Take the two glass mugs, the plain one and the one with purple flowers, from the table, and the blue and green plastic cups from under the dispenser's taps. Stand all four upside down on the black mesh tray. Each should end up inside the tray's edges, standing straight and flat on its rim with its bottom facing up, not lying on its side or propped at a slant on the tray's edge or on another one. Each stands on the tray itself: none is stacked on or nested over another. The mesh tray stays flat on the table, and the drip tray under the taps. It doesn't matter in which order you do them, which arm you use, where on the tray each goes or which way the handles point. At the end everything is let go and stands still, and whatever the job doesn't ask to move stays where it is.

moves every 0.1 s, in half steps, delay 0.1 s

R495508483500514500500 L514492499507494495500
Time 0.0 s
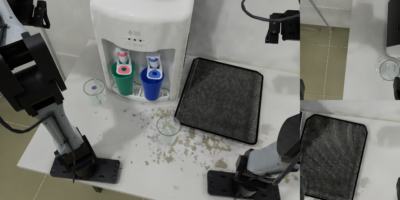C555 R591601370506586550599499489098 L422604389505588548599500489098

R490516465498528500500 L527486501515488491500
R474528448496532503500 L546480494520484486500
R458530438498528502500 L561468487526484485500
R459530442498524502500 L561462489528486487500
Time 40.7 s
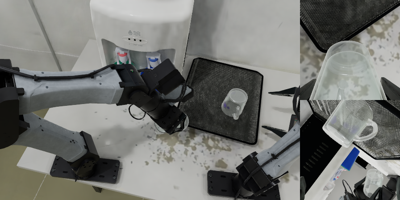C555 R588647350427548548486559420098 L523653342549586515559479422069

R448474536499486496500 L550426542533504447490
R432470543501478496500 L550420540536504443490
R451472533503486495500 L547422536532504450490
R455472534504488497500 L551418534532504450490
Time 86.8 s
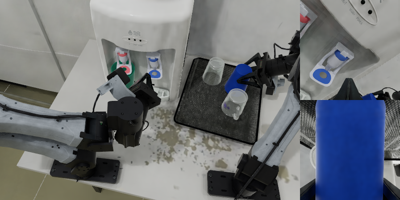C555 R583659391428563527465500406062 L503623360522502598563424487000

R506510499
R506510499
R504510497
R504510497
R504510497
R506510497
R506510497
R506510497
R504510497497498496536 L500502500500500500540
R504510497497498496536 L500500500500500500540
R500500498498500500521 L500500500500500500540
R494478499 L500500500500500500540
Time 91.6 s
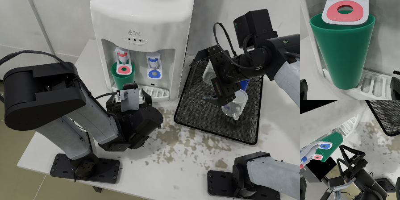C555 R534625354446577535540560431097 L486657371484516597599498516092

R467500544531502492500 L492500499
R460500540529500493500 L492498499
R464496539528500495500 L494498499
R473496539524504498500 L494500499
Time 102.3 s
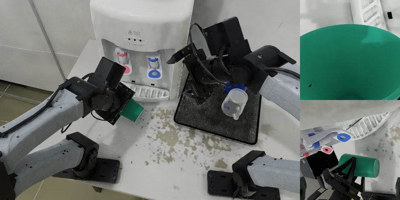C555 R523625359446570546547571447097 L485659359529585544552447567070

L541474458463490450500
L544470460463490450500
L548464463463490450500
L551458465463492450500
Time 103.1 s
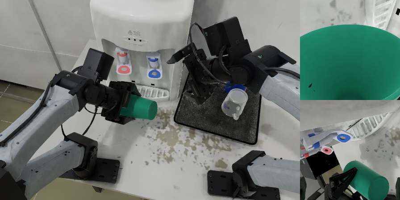C555 R523625360448571548548571448097 L496650351562575524521455587070

R488500466522502486500 L542446482463496454500
R488504453528502485500 L540446485466498455500
R487504441528498487500 L530454488471498465500
R487500441529496491500 L525462491477500472500
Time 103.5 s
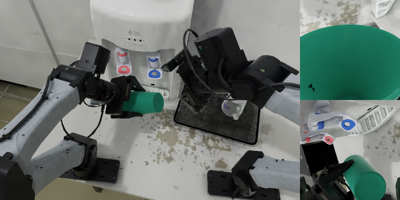C555 R518622350447566552555574462097 L500643350574565516511465593070

R492500455526496495500 L519470494482500479500
R485514470522496496500 L515478495487500484500
R477526484518496497500 L511482494490500488500
R471536507511500496500 L509484496492500489500
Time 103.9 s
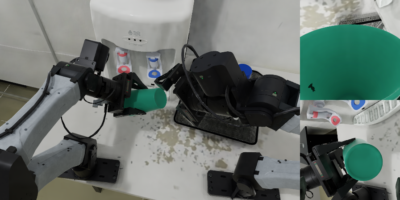C555 R514621341442560555558578477097 L502641350578562513509469595070

R470538528508504499500 L508486497492500491500
R481528530506506499500 L508486497495500493500
R481532532504506499500 L508488497495500493500
R483530528 L506490497495500495500
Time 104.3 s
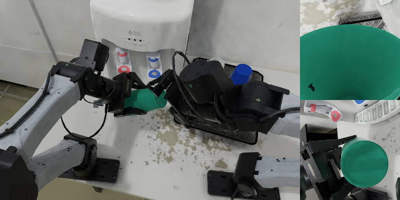C555 R510626343442560556559578478097 L502640350579560512508470595070

R483528528 L504494497
R485526519 L502496500
R489528516
R492528514499500496500
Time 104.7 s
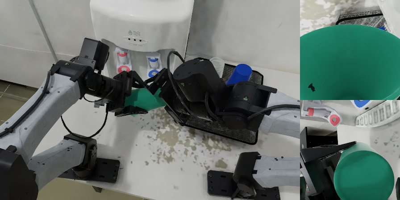C555 R508627346442558558558579478097 L503639350580559511508471595070

R494532513
R494534511499502494500
R494534511
R494534511
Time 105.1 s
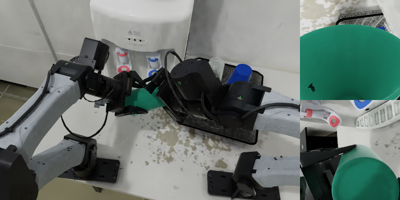C555 R507629348443559558558578478097 L503639350580559511508471596070

R498530511
R499524506
R501520504
R502522502
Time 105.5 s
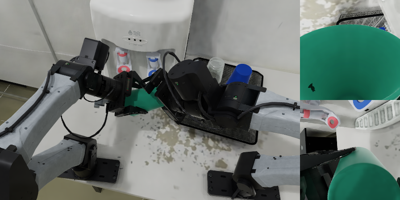C555 R506630349443558558558578478097 L503640350580559511508472596070

R502522502
R502524502
R502520502
R502512502
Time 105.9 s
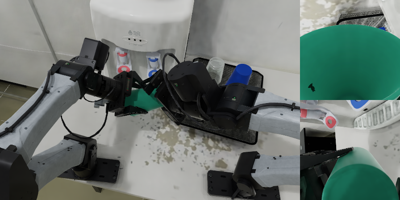C555 R506632349444559558559577478097 L503640350580559511508472596070

R500504502
hold
hold
hold
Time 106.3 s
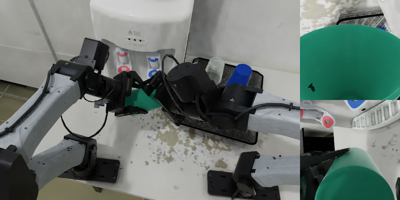C555 R506633349444559558559577478097 L503640350580559511508472596070

hold
R502500502500500498495
R502500502500500498495
R502500500500500498491
R500500498498500500491
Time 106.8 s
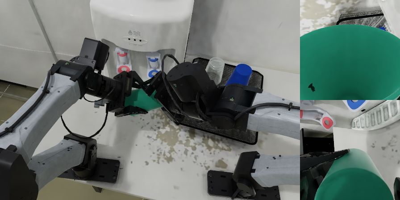C555 R507633349445560558559577477088 L503640350580559511508472596070

R500500498498500500491
R500500498498500500491
R500500498498500500491
R500500498498500500491
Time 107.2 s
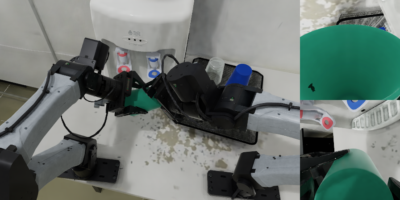C555 R507633349445560558560577477076 L503640350580559511508472596070

R500500498498500500491
R500498498500500500491
R500498498500500500491
R498494500500500502491
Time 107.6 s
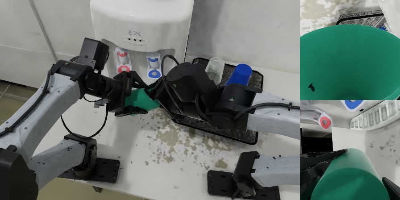C555 R507634349445561558561576477063 L503640350580559511508472596070

R498494502500500502491
R498492502500500502495
R496492501500500502495
R496494501500500502495
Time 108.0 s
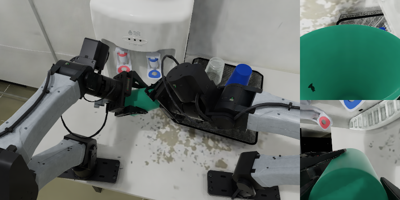C555 R507634349445561558561576477062 L503640350580559511508472596070

R496494501500500502506
R498494500
R498494500
R498494500
R498494500
R498494502
R498494502
R498494500
R498494500
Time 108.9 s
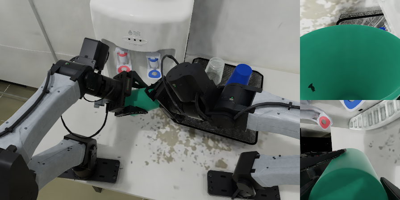C555 R507634349446561557561576477062 L503639350580559511508472596070

R498494500
R498496502
R498496500
R498496500 L500502500500500500529
R498496500 L500502500500500500529
L502500500500500498517
R502506500
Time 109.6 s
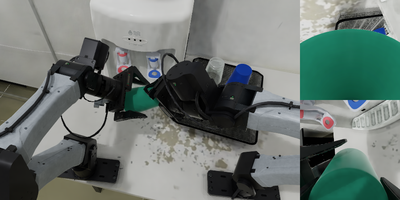C555 R506632349444560558559577477062 L503640350580559512507471595098

R504508499
R504508499
R504508499 L489496486500508500500
R504508497 L477490474502516502500
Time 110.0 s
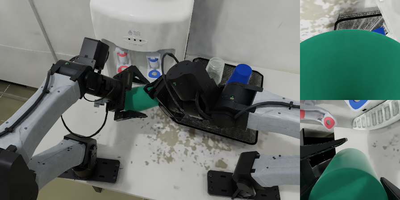C555 R506632349444560558559577477062 L501640350579560512508470595098

R505512495499498496500 L461476473502514502500
R505514495499496492500 L454460472502514500500
R518522497497494484500 L451454474500510498500
R530528497494492477500 L454454470495508495500
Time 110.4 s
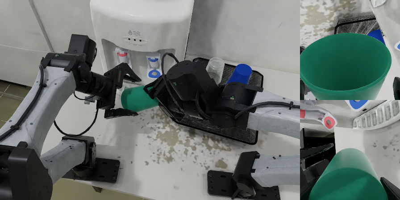C555 R506632349444560557560577478062 L494635351578561515508468594098

R549534501490492465500 L464460470491506494500
R563532501488492457500 L476464470490504492500
R576522505485490450500 L493472471492506491500
R587522507484488444500 L503480473494508491500
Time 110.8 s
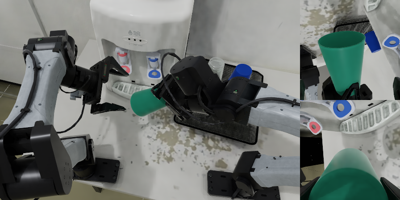C555 R514634351453570555571566476062 L487631351577561515506469595098

R595524511482490442500 L508484478495508493500
R599526511481488440500 L507486484495504493500
R578524502483488452500 L506486489497502492500
R574520507484488454500 L506486489497502492500
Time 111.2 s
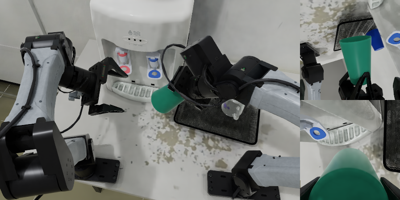C555 R529635357473582550585545472062 L487631349579561513508470595098

R575516513484490454500 L506488491497502494500
R566512515487492460500 L505492495
R573512519486492458500 L504496497
R577514523486492454500
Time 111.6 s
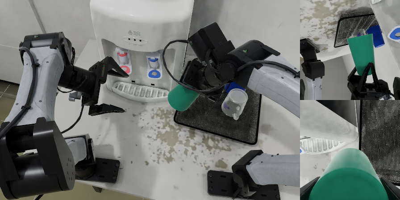C555 R538635361486588545592529472062 L488629348580559512508471595098

R569512520487494460500
R564520519487496464500
R557524512486496468500
R553524513486498470500
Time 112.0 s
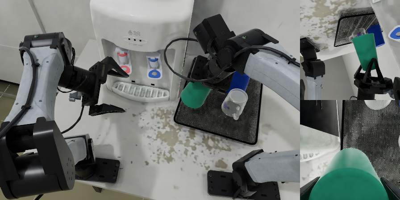C555 R546638366498591541595515472062 L488629348580559511508471595098

R545520510488498476500
R535520502490498479500
R528520495491498483500
R523524494491500485500
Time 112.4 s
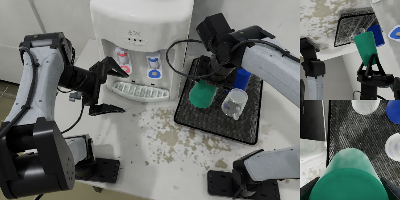C555 R549639368503592540596509473062 L488629348580559512508471595098

R523528492490502488500
R525534491490502488500
R525536490490502488500
R523536490490502488500
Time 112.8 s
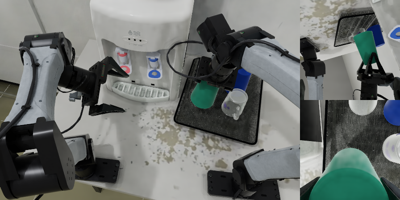C555 R550641368504592539596507473062 L488629348580559512508471595098

R519528491490502490500
R517524493492502489500
R515520491492502489500
R515520491492500489500
